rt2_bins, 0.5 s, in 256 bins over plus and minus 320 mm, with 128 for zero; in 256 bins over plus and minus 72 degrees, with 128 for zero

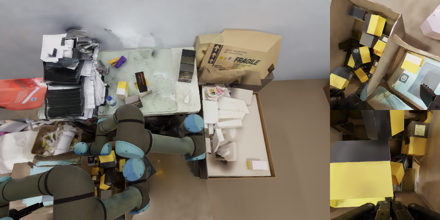R 274 391 -117, -1 0 -100, 52 86 -1, 2. L 153 738 166, 1 -22 -98, 18 96 -21, 87. Camera -110 84 1186, 27 -20 -94, -60 -80 0

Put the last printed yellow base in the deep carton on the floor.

0 128 128 128 129 127 128 184 128 128 128 128 128 128 0
